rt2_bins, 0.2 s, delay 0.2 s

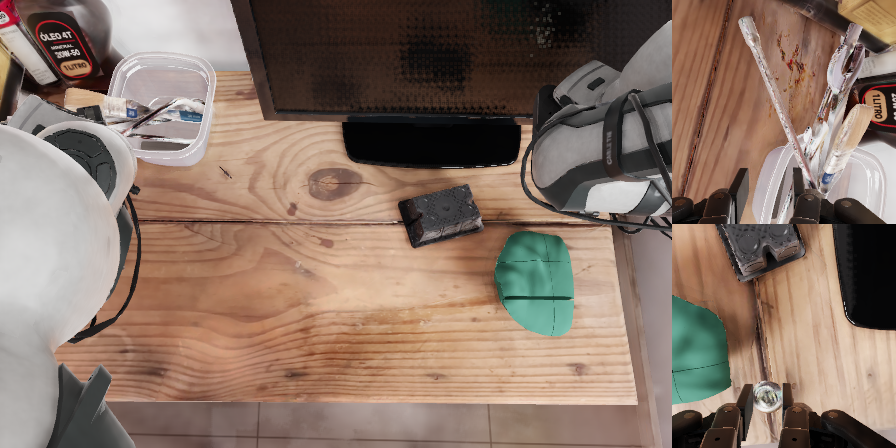R 460 -386 115, -1 -1 -100, 99 -13 0, 24. L 480 258 168, 43 30 -85, 85 18 49, 36. Camera 153 -60 884, 31 1 -95, 1 -100 0

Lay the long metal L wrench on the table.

0 128 128 128 128 128 128 255 130 135 126 128 120 143 154
